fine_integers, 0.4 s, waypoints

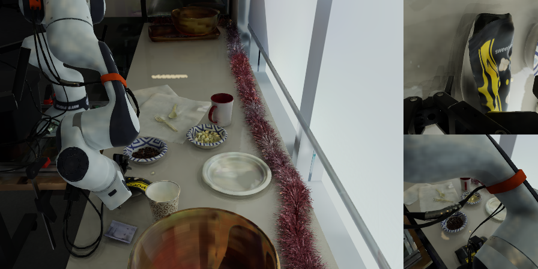R 263 -438 43, 14 68 -72, 15 71 69, 87. Camera 463 -1282 738, 2 85 -53, 100 -3 0
26252,-43766,4346,2874,28344,11401,8739

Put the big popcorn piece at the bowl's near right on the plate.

25544,-47437,9774,2890,28368,11319,8740
